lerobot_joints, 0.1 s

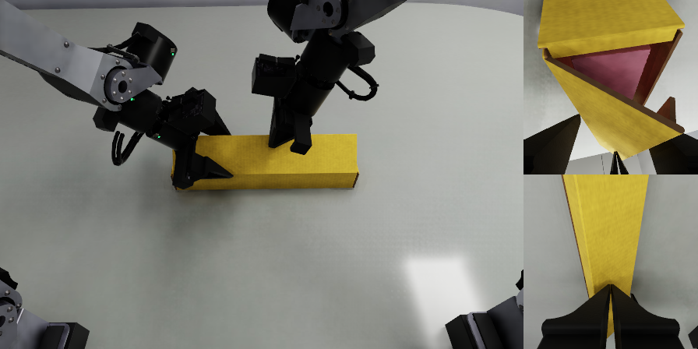R joints 36 108 72 -40 -17 -51, 284 -17 86, 2 37 -93, -100 1 -1, 0. L joints -24 100 45 -8 32 63, 283 59 55, 13 -65 -75, 98 -2 19, 64. Camera -88 8 471, 62 -1 -78, -2 -100 0
{"right_j1.pos": 36.0, "right_j2.pos": 108.4, "right_j3.pos": 72.1, "right_j4.pos": -39.7, "right_j5.pos": -17.2, "right_j6.pos": -50.7, "right_grip.pos": 0, "left_j1.pos": -24.0, "left_j2.pos": 100.0, "left_j3.pos": 45.3, "left_j4.pos": -7.8, "left_j5.pos": 31.9, "left_j6.pos": 62.8, "left_grip.pos": 73}

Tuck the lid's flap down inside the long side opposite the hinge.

{"right_j1.pos": 36.2, "right_j2.pos": 108.5, "right_j3.pos": 72.8, "right_j4.pos": -40.8, "right_j5.pos": -17.4, "right_j6.pos": -50.3, "right_grip.pos": 0, "left_j1.pos": -25.0, "left_j2.pos": 97.2, "left_j3.pos": 40.9, "left_j4.pos": -0.9, "left_j5.pos": 28.9, "left_j6.pos": 64.0, "left_grip.pos": 100}
